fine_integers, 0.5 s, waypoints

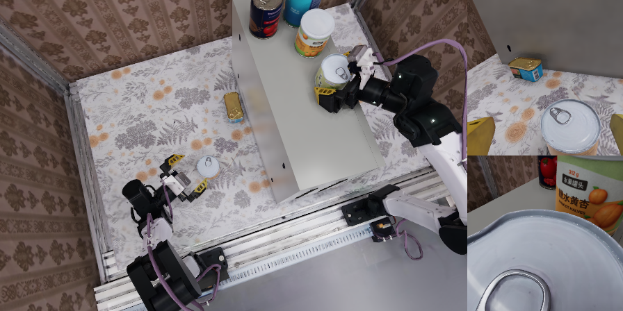R 346 -178 358, 76 55 -35, 58 -81 -2, 92. L 284 216 114, 46 -87 -17, -88 -44 -15, 92. Camera 76 153 1006, 23 -8 -97, -31 -95 0
34562,-17805,35843,-22186,-6911,-15213,9243,28445,21582,11439,16608,-11852,15413,9201

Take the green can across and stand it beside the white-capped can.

30055,-19686,37754,-22230,-7161,-14573,9300,26988,21133,8550,17515,-10626,13974,9300
